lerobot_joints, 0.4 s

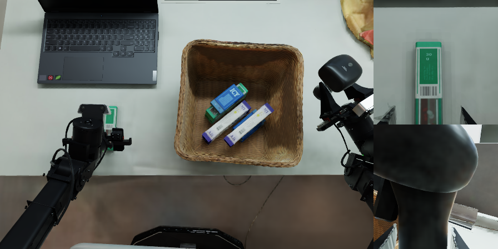R joints -16 111 54 75 -48 13, 496 -295 224, 81 57 17, 58 -82 0, 46. L joints -12 90 53 -19 -8 -10, 381 255 64, 56 1 -83, 3 -100 1, 56. Camera 214 24 914, 23 1 -97, 6 -100 0
{"right_j1.pos": -15.8, "right_j2.pos": 111.0, "right_j3.pos": 54.2, "right_j4.pos": 74.8, "right_j5.pos": -48.4, "right_j6.pos": 12.6, "right_grip.pos": 53, "left_j1.pos": -12.4, "left_j2.pos": 89.5, "left_j3.pos": 52.9, "left_j4.pos": -19.0, "left_j5.pos": -7.8, "left_j6.pos": -9.8, "left_grip.pos": 64}

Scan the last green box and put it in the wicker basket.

{"right_j1.pos": -15.8, "right_j2.pos": 111.0, "right_j3.pos": 54.2, "right_j4.pos": 74.8, "right_j5.pos": -48.4, "right_j6.pos": 12.6, "right_grip.pos": 1, "left_j1.pos": -11.9, "left_j2.pos": 94.3, "left_j3.pos": 53.3, "left_j4.pos": -14.9, "left_j5.pos": -8.0, "left_j6.pos": -9.6, "left_grip.pos": 54}
